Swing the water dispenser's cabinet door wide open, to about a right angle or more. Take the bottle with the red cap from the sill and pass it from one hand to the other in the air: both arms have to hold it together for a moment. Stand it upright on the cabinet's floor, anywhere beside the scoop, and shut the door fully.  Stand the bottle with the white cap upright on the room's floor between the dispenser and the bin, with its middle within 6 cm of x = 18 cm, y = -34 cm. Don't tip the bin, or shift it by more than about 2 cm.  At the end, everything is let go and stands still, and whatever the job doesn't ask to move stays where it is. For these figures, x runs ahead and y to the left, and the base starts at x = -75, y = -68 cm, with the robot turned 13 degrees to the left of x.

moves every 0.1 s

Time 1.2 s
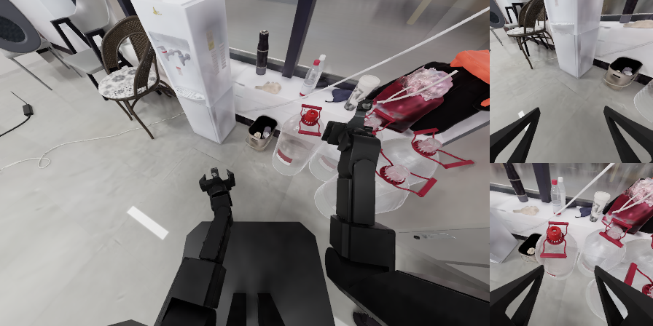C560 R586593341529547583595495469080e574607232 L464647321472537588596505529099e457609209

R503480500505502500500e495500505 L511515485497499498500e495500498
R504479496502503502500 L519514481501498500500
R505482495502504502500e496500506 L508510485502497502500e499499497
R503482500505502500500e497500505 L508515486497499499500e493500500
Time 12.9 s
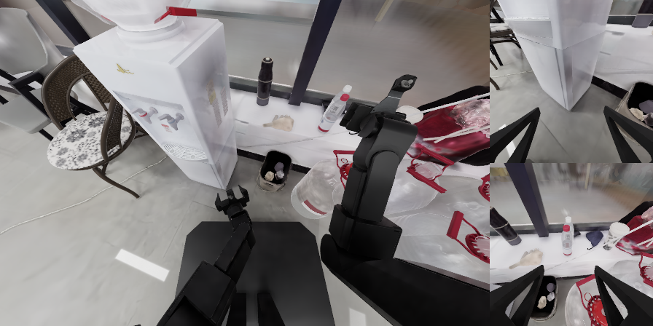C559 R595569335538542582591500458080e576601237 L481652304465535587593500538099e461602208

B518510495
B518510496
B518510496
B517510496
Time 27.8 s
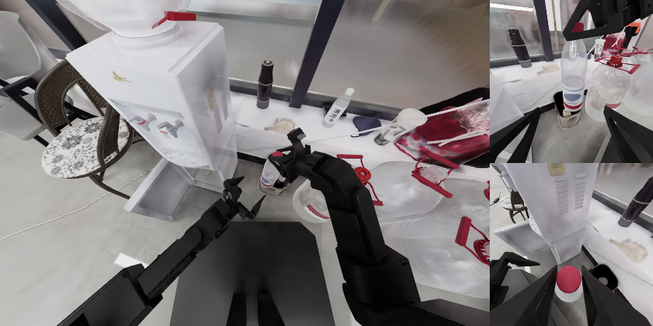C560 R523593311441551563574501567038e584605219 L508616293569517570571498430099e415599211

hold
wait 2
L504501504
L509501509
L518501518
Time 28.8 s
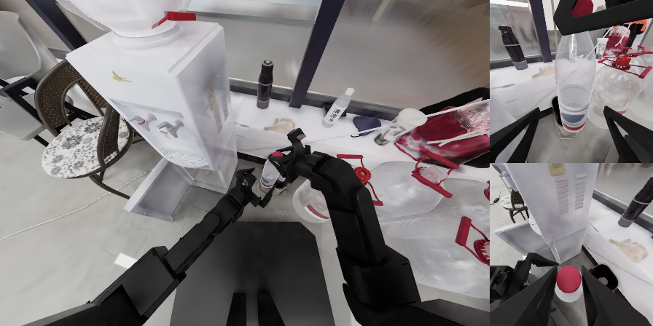C560 R523593311441551563574501567038e584605219 L519618303569518570571499430099e426604220

L524504522
L518503517
L512502512
L506501505
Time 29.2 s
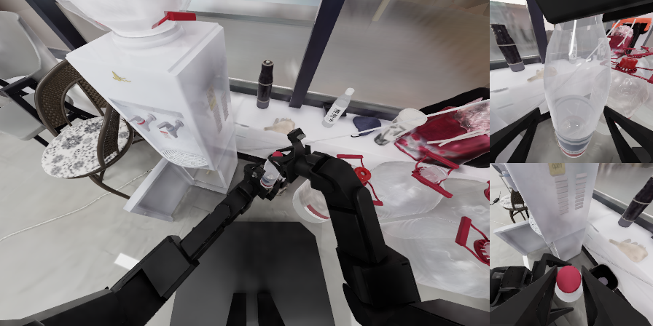C560 R523593311441551563574501567038e584605219 L526620310569517570571499430099e433606227

L503500502
L502498501
L502498501
L502498501
L501498501
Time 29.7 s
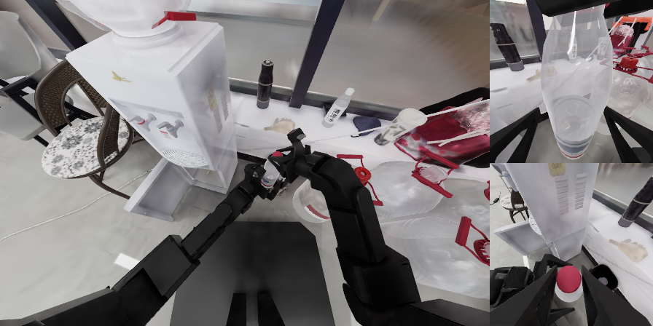C560 R523593311441551563574501567038e584605219 L526620310569518570571499430099e433606227

hold
L500499501501501500460
L500499500501501500460
L499500501500500500460
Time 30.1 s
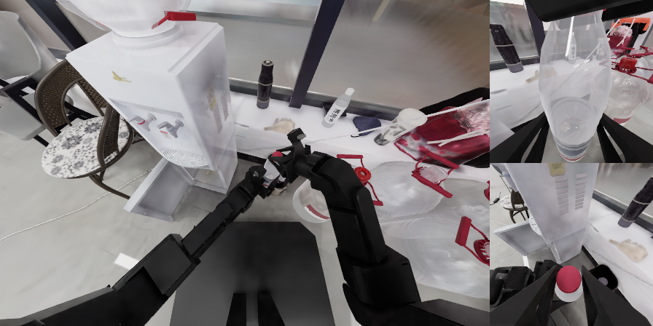C560 R523593311441550563574501567038e584605219 L527620310570517569571499429064e433606228

L499501500500500500460
L498501500500500500460
L498501500500500500460
L498501500500500501460
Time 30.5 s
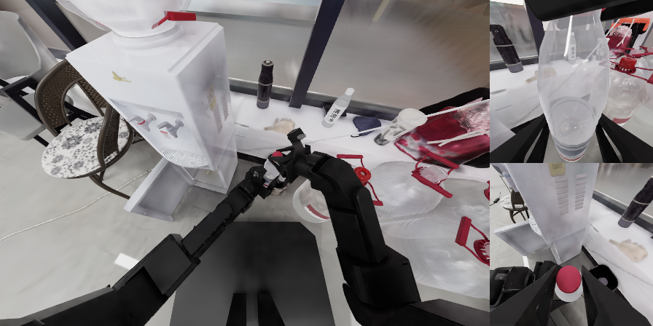C560 R523593311441550563574501567038e584605219 L527620310570517569571499429060e433606228

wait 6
R500500500500500500518
R500500500500500500518
R500500500500500500516
hold
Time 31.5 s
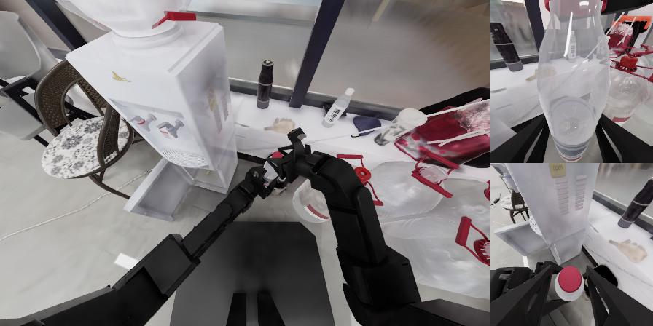C560 R523593311441550564574501568054e584605219 L527620310570518569571499429060e433606228

hold
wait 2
R504498496
R508495492
R516487484
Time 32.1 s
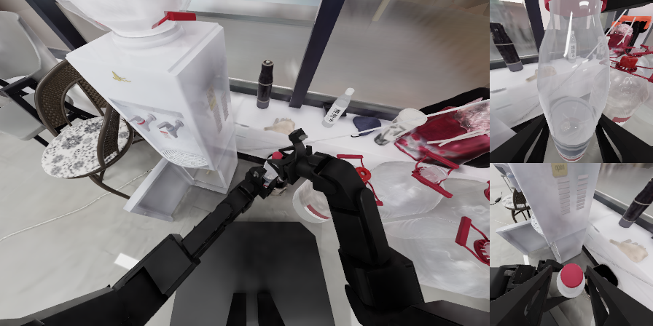C560 R523592309441551563573501568054e585605219 L527620310570518569571499429060e433606228

R523482480
R529483490502504499500
R530486500502507500500
R534492515500511501500 L495502497
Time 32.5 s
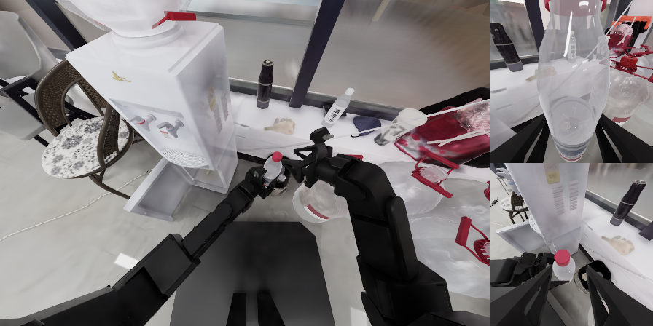C560 R534587306445550566577501563054e592602214 L527620310570518569571499429060e433606227

R540496526500514500500 L489504495500499500490
R545498535500516500500 L474510488499497500490
R550500541500517499500 L463513481499496499490
R552501542500518499500 L452520474498495500490
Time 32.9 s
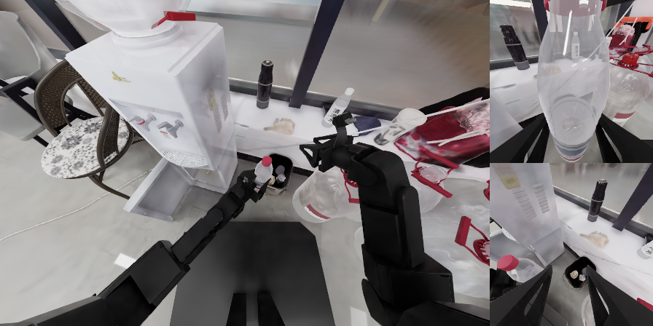C560 R548585317458550576588501548054e593601217 L519622308568516572572500431060e427605224

R551502541499518500500 L448522473498495501490
R550502541499518500500 L447520475498495500490
R551502541499518500500 L447519477498495500490
R551502541499518501500 L445520482498494500490
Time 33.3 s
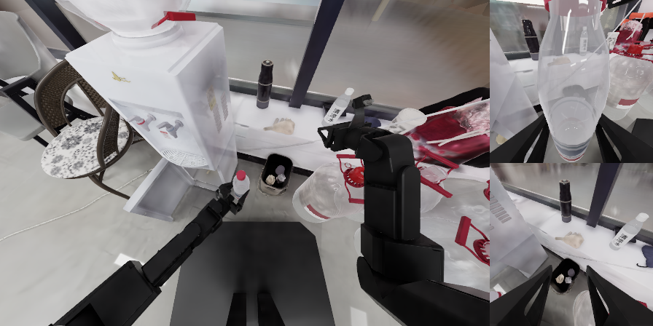C560 R570585334481550584597500522054e593601228 L496630299563516576577499437060e413597212

R551502540499518501500 L444521486498494500490
R550502540499517501500 L441525493498494502490
R550502540499517501500 L439529497497494502490
R550503541499518501500 L438529503497494502490
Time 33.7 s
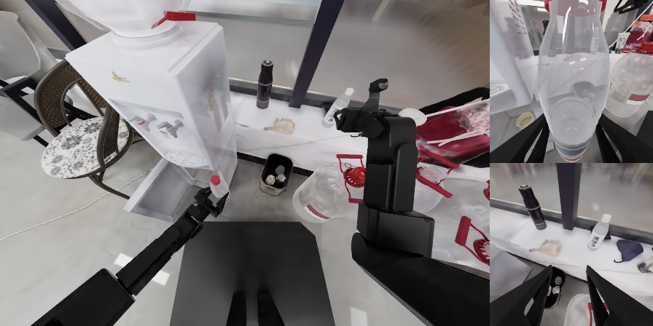C560 R589584350502550587600499498054e593600240 L474636298557514581582499442060e403591208

R549504542499518501500 L439529507497494503490
R542507546498517502500 L439528511497493503490
R537510549498516502500 L439525515497493502490e490493507
R527512550498514503500 L440521520499494502490
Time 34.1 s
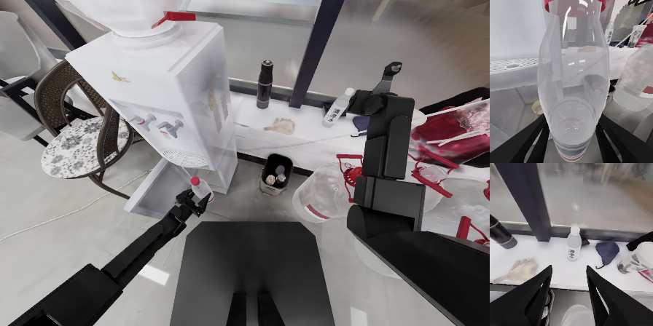C560 R607582365522548585597498476054e593595254 L456645300553517583585497447060e399587209

R518516548497512504500 L440519523500493502490
R509517541497509503500 L448518518499494503490
R505516534497507502500 L456515513498494503490
R501515522497504502500 L470510508498496501490
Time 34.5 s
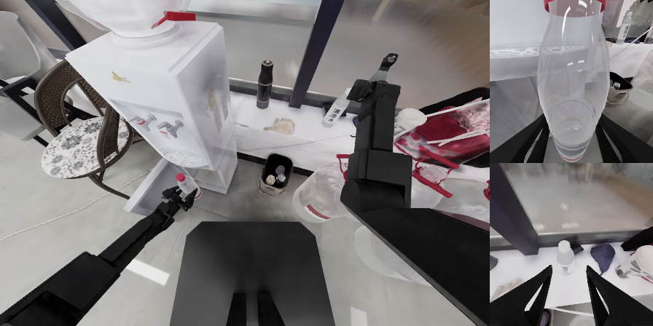C560 R616585381536548580591499460054e590589270 L437651306547518587588498453060e396586215

R497513515497502503500 L479506506
R495509508 L486502506
R493506505 L491501504
R493505503 L493500503
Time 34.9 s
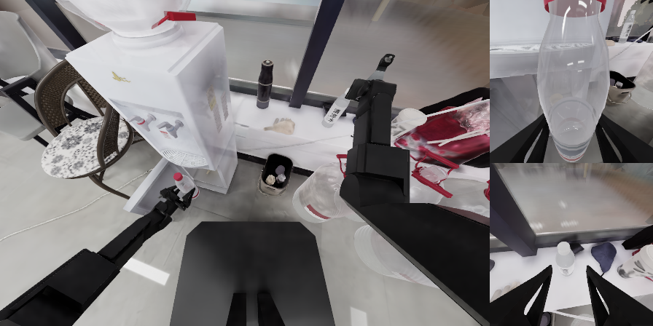C560 R617586383537550578591500458054e589587273 L435652307546518587588499453060e396586216

R493505503 L494499503
R494503502 L494499503
R497500501 L494499503
R499499501 L495499503
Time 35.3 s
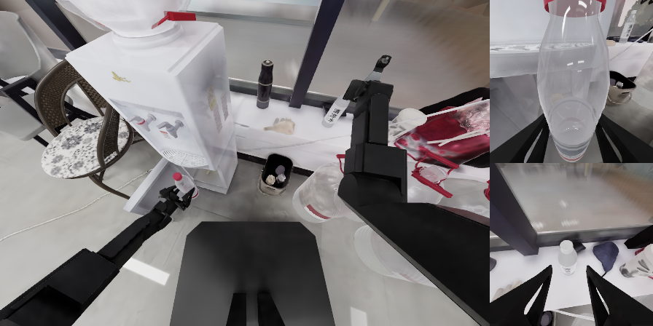C560 R615587384536551578591500458054e589587273 L434652308546518587589498454060e395585216

L496499502
L498500501
hold
hold
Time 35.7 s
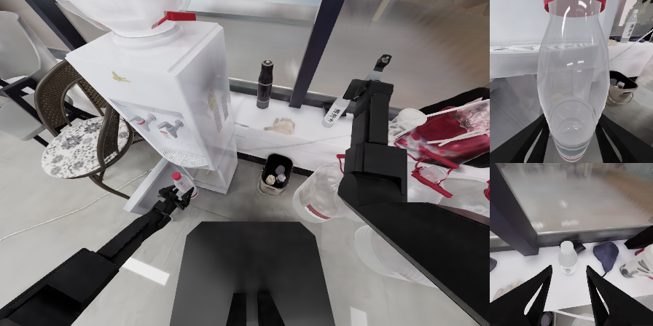C560 R615587384536551578591500458054e589587273 L433652308545518587589499454060e395585217

hold
hold
R502503504500500500527
R503506509500500500527
R506510516500500500516
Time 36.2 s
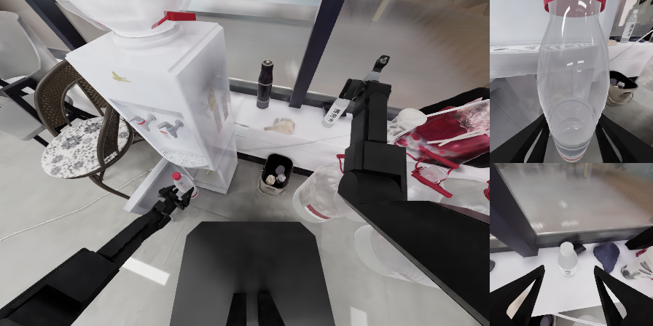C560 R616588387536550579591500458079e589586275 L433652308545518587589499454060e395585217

R507513522
R509516523
R510518522
R511519520
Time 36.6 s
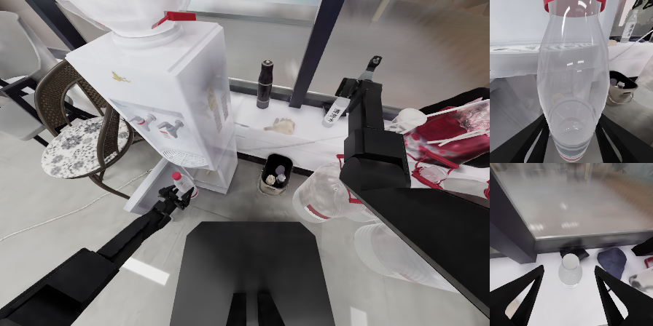C560 R618592395536549580591500459080e589581281 L433652308545518587589499454060e395585217

R511519519497500501500
R509516513497500501500
R511511507
R511506501
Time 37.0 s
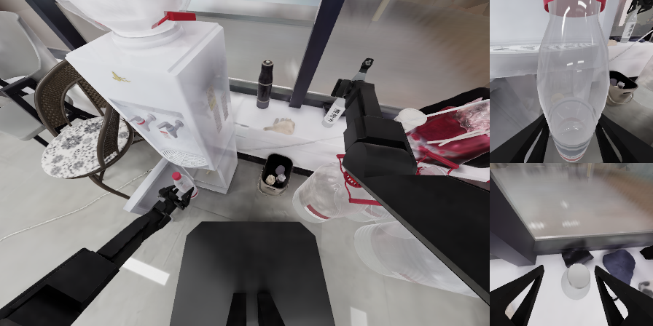C560 R618597402535550579592500460080e589574288 L433652308545518587589499454060e395585217

R511503498
R510498498
R510497498
R510497498
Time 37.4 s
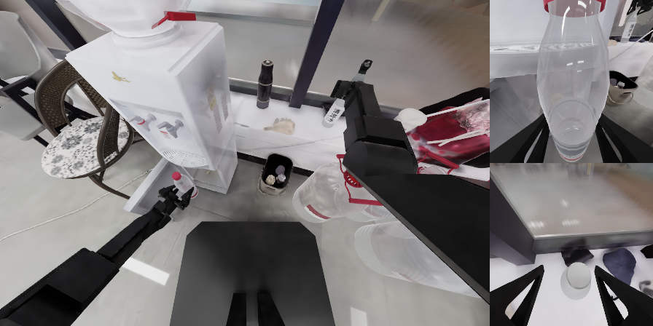C560 R618598402535551579592500460080e589573288 L433652308545518587589499454060e395585217

R510497498
R508497498
R504498499
hold
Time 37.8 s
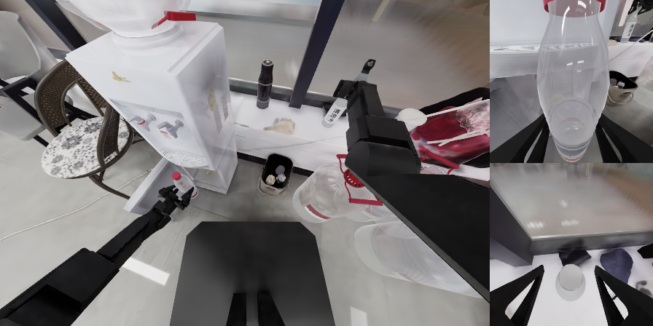C560 R620598402535551578591500459080e590573288 L433652308545518587589499454060e395585217

hold
hold
R502499500500500500460
R503499499500500500460
R504499499500501500460
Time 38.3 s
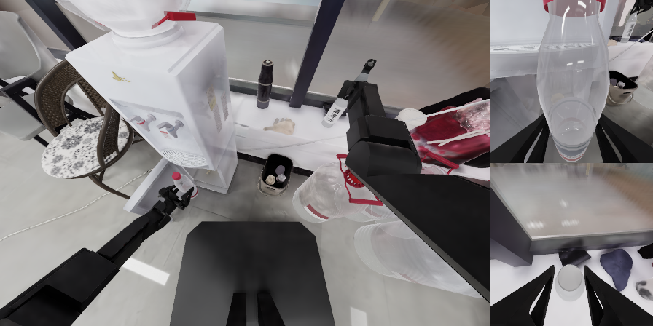C560 R621598402535551578591500459039e590573288 L433652308545518587589499454060e395585217

R503499499500501500460
R501500500500500500470
R501500500501500500471
R501500499500500501471
R501500499500500501471
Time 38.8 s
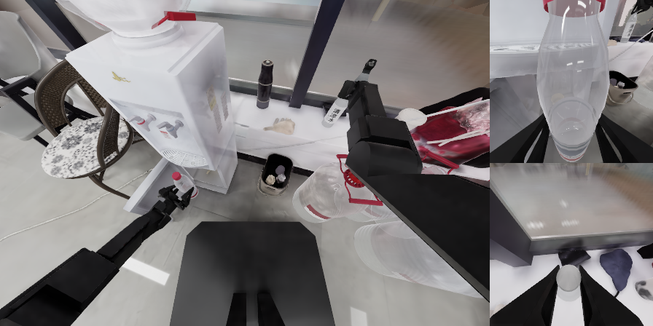C560 R621598402535551578591500459030e590573288 L433652308545518587589499454060e395585217

R501493500
R500486500
R496479498
R492471497503499499490
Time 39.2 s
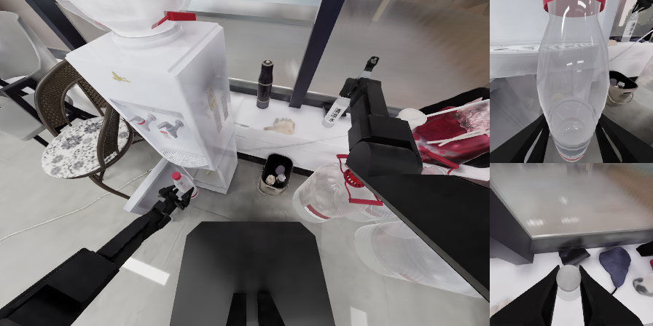C560 R621594401535554577591501459030e590574287 L433652308545518587589499454060e395585217

R476475489504496498490
R461484482503493498490
R446493475502491499490
R434491474503489499490
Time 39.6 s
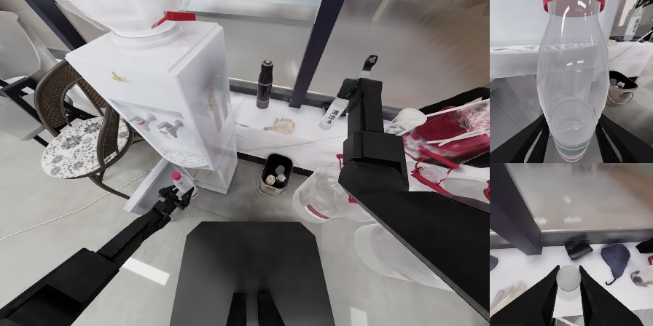C560 R609592392529554579594500465030e587584279 L433652308545518587589499454060e395585217

R432483473505489499490
R436482471505489499490
R438482471505489499490
R438484470504490500490
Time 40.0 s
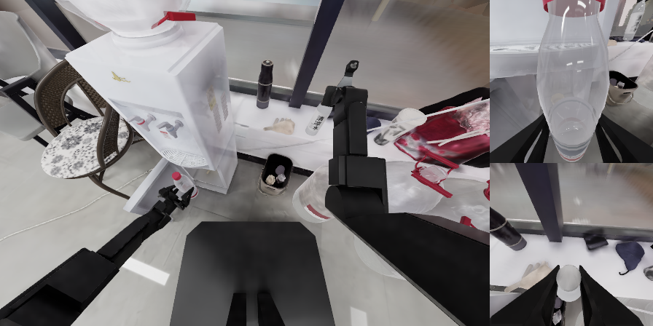C560 R589590382520553582597500477030e581593269 L433652308545518587589499454060e395585217

R436485469504490500490
R435487468503490500490
R437488468503489500490
R439487469503489501490
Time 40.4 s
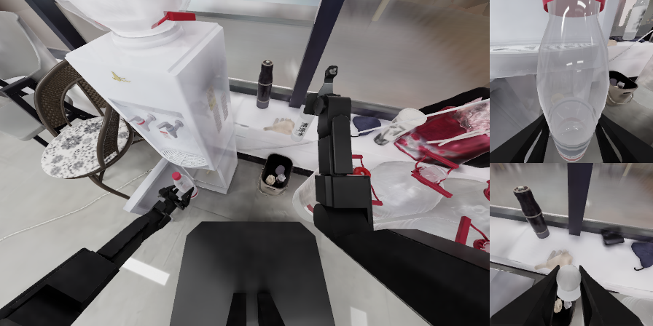C560 R564588368507553585600499492030e572600260 L433652308545518587589499454060e395585217

R445498470503490501490
R448507473503490501490
R450523473501490501490
R449530474501490501490e492510472
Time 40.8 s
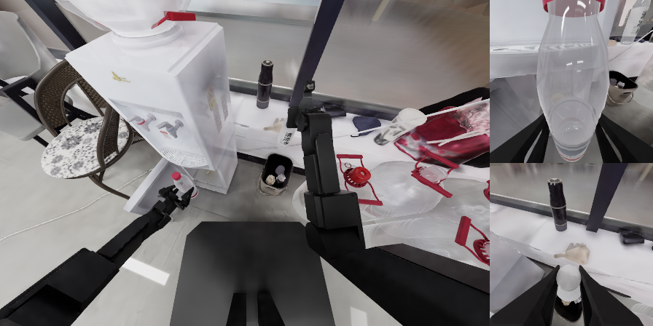C560 R545594359496551586600500505030e567605250 L433652308545518587589499454060e395585217

R448534473500490501490e493508473
R448535474500489500490
R451538474499491501490
R448541474498491501490
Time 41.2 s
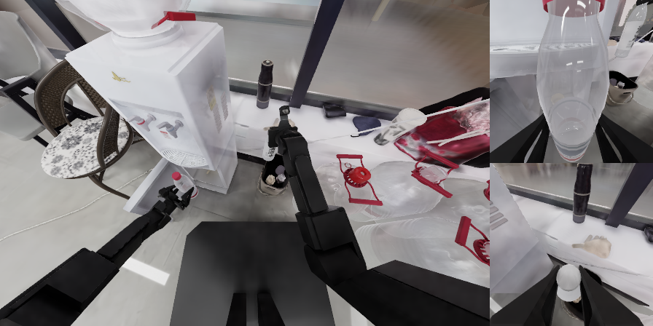C560 R528607349485549586598499517030e565607240 L433652308545518587589499454060e395585217

R446542473498490501490e492504483
R448541473498490501490e495502487
R450540473498489500490
R454540474498491500490
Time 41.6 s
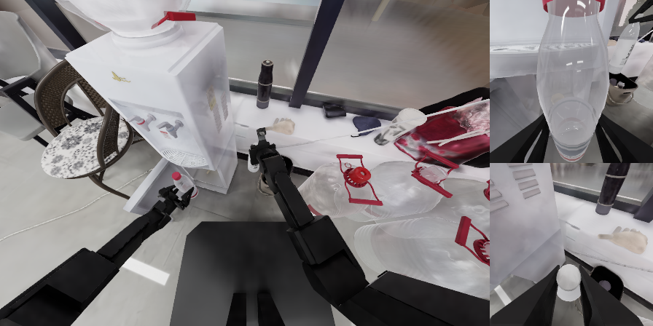C560 R510622340474549583595499530030e562608235 L433652308545518587589499454060e395585217

R460535477498492500490
R462528480498493501490e493500499
R474516487499496500490e498499504
R481511491499496500490
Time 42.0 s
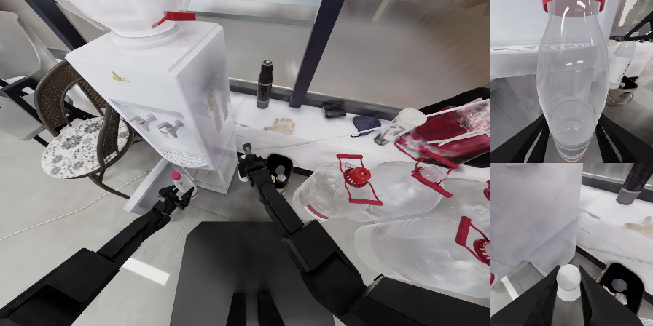C560 R498633333468551580593500537030e560609233 L433652308545518587589499454060e395585217

R491503498
R496500500
R496497501
R496497501
R496497501
R496497501
R496497501
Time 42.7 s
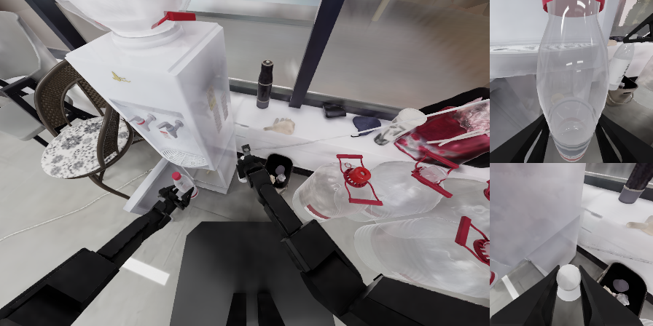C560 R497634333467551580593500538030e560609234 L433652308545518587589499454060e395585217

R497498501
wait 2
R499506500e500507500 L500506500e501507499
R499513499e500514500 L500513500e500514499
R500520500e500521500 L499520500e500521499
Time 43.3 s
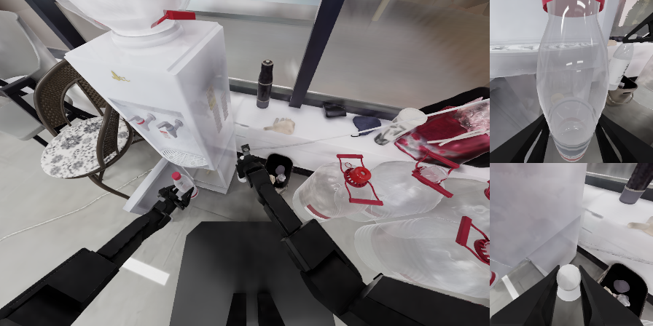C560 R496634333467551580592500538030e560609234 L433652308545518587589499454060e395586217

R500526500e500526500 L499527499e500526499
R501531500e500530500 L499531499e500531499
R501534500e500534500 L498535499e500534499
R501538500e500538500 L499538500e500538500
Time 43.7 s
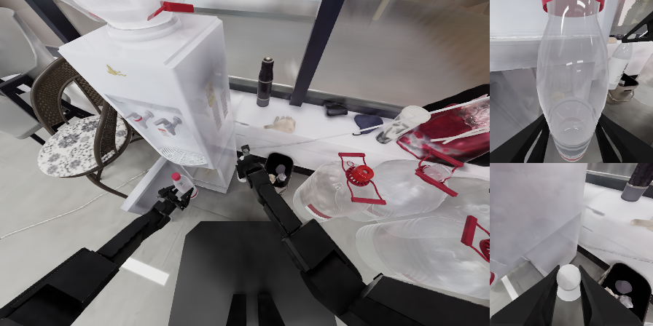C560 R495641333467550580592500538030e559615234 L431660308546518587589499453060e394592217

R501539500e500542500 L500539501e499541499
R502539500e500546500 L503539501e498544497
R501538500e500550500 L501539501e495545496
R500538500e500554500 L500539501e492546495
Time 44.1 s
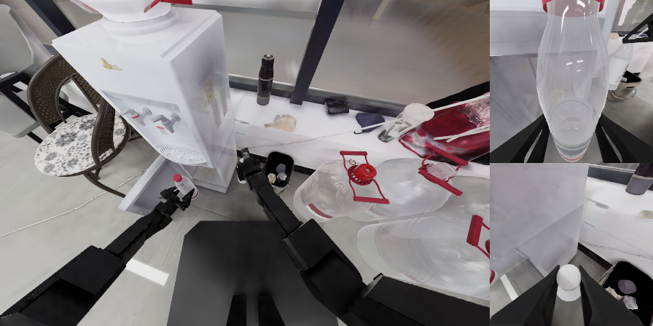C560 R497637333466550580592500539030e561608234 L433656308546518587589499454060e399587218

R500538500e500558500 L501539501e489548494
R500538500e500562500 L502539500e487550492
R500537501e500566500 L502540500e484552490
R501530502e501563500 L502533500e481546489
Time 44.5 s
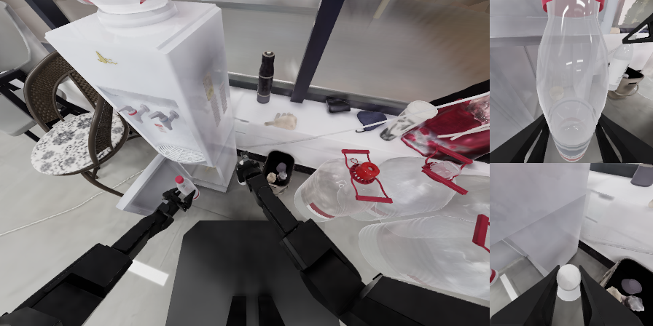C560 R493642334465550579592499540030e558608236 L430660309545518587589499454060e399589221

R501523502e502560500 L501526501e478541488
R501525503e502564500 L501527500e477544487
R500520503e502561500 L504524499e478541486
R501525503e502565500 L502530498e477545486
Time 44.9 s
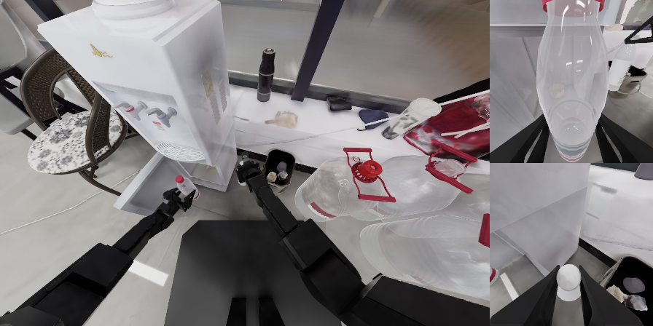C560 R497643331466551579592499540030e562608233 L434661307544519588589499455060e403590218

R500522502e502562500 L501526499e477542487
R501527502e502566500 L501530499e477546487
R500524502e502563500 L501527499e477543487
R501521502e502560500 L501524500e477540487
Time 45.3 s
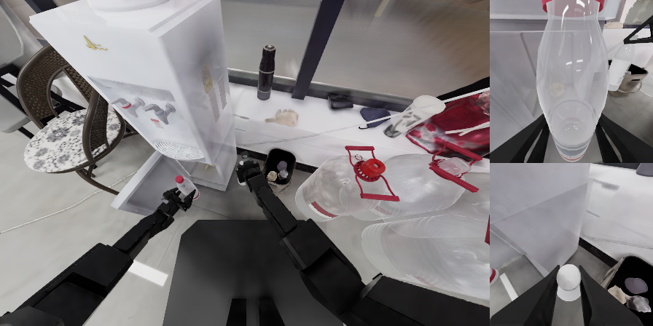C561 R494646332466551579592499539030e558612234 L431664308546518587589499454060e399593220

R500525502e502564500 L501528499e477544487
R500521503e502561500 L503525498e477541487
R500526502e502565500 L501530498e477545487
R500523502e502562500 L502527498e477542486
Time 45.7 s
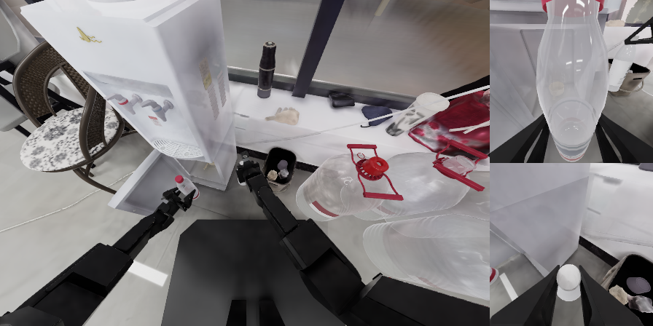C560 R494642331466551579592499539030e558607232 L431660308545518587589499454060e399589219

R500527502e502566500 L501531498e477546487
R500524502e502563500 L501528499e477543487
R500521502e502560500 L501524499e477540487
R500525502e502564500 L502528499e477544486
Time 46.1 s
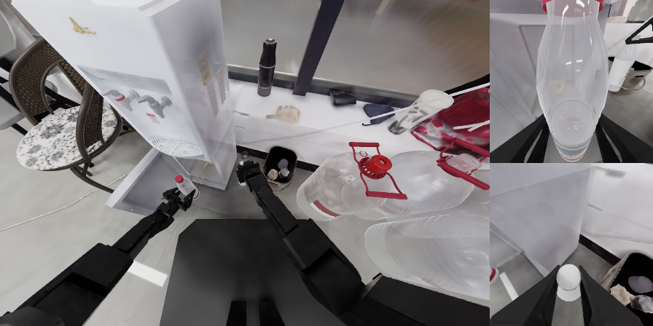C560 R498642333466552579592499540030e562607236 L434660309544518588590499455060e404589221

R500521502e502561500 L504526498e478541487
R500526502e502565500 L501530498e477545487
R500522502e502562499 L501527498e477542487
R500527502e502566499 L501531498e477546486
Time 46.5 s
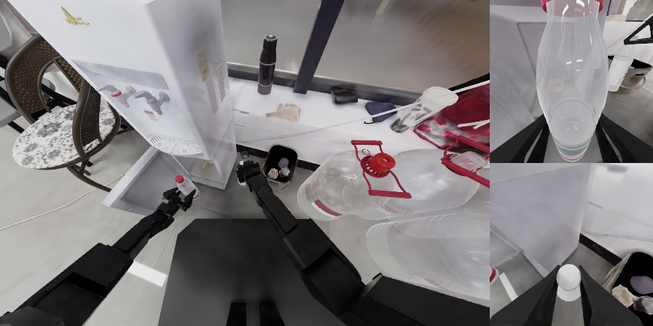C560 R495643334466551579592499540030e559609236 L432661310545518587589499454060e401591222

R501524502e502563499 L501528498e477543487
R501521502e502560499 L501525499e477540487
R501525502e502564499 L501528499e477544487
R500521502e502561500 L503526498e478541486
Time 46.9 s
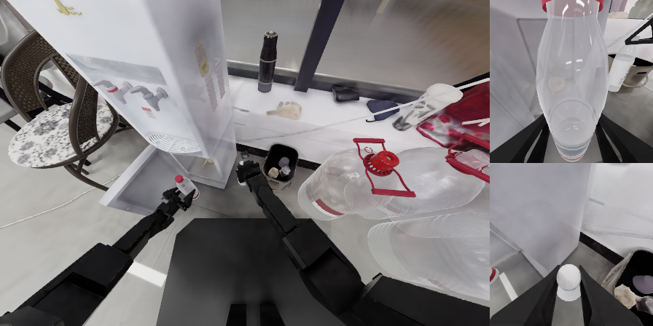C560 R492641332467551579592500538030e554606233 L428659309546518587588499453060e396588221

R501526502e502565500 L502530498e477545487
R500523502e502562500 L501527498e477542487
R500527501e502566499 L501531498e477546486
R500524501e502563500 L501528498e477543486
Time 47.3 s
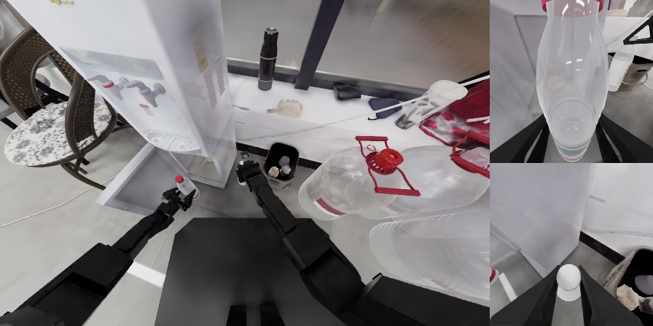C560 R494642334466551579592500539030e558608235 L431660310545518587589499454060e399589222

R501521501e502560500 L501524499e477540486
R500519501e502558500 L501522499e477538487
R500516502e502556500 L503521498e477536487
R500515502e502554499 L502521496e478534487
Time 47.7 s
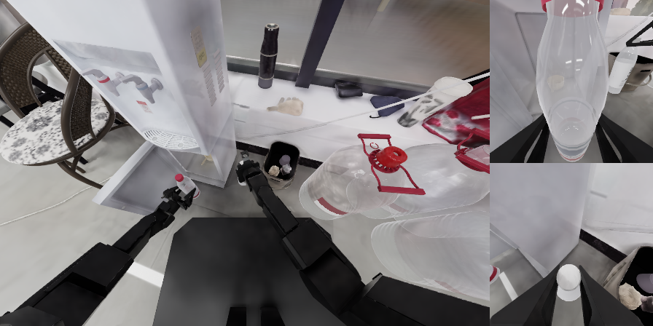C560 R495643332468552579593500538030e557609233 L431660311546517587589498454060e398590222

R501515502e502552499 L501521495e478533487
R501515502e502550500 L499521494e478531487
R501515502e502548500 L499523492e480530487
R501516501e502546499 L499525490e481529487
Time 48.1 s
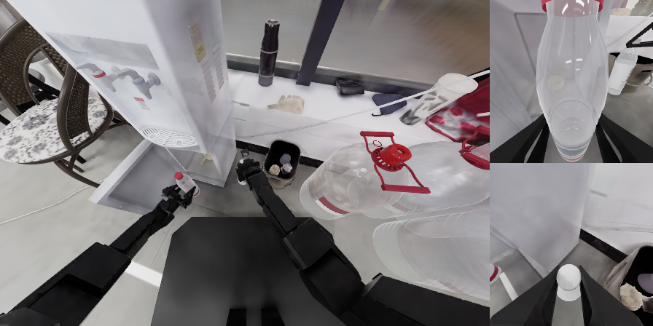C560 R495640333467552579592500539030e558608234 L432657312545517588589499455060e398589220

R502516501e502544499 L499524491e483528488
R502516502e502542499 L499523491e484527489
R502516501e502540499 L500523491e485527490
R502516501e502538499 L500523491e487526491
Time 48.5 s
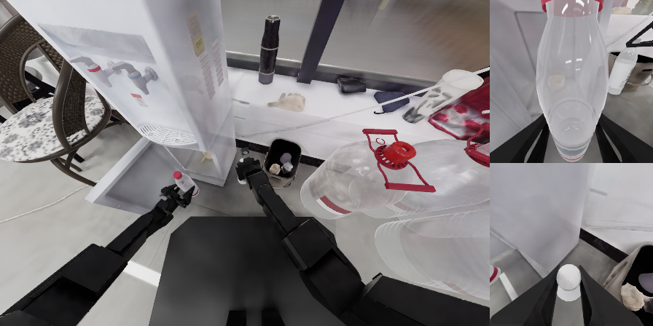C561 R497640332467552579592500538030e560611233 L434657310545517588589499455060e398590219

R502516501e502536499 L500524492e488525492
R501516501e502534499 L500523492e490524492
R501516500e501532499 L499523492e491523493
R500516500e501530499 L499523491e492522493
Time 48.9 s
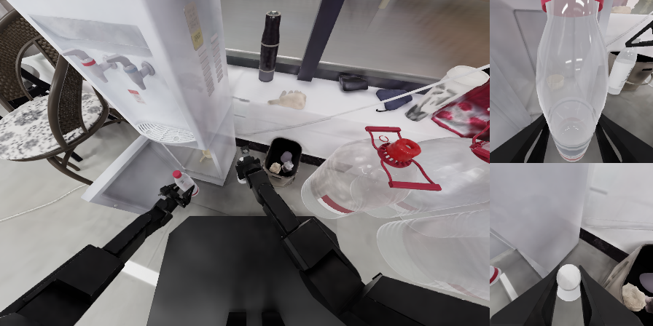C560 R496636333468552579593501537030e558609234 L433653312545517588589499454060e396587220

R500516500e501528499 L499524491e493521494
R500517500e501526499 L500524491e495521495
R501516501e501524499 L501523491e496520495
R502515501e501521499 L500521492e497518495
